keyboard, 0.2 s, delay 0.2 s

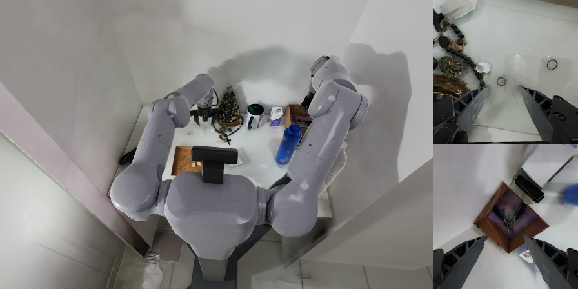R 424 768 778, 10 97 23, -81 21 -55, 64. L -59 932 829, 1 100 1, -99 1 -12, 57. Camera 944, 0 80 60, 100 0 0

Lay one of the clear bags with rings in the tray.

L> r2 w1 x2
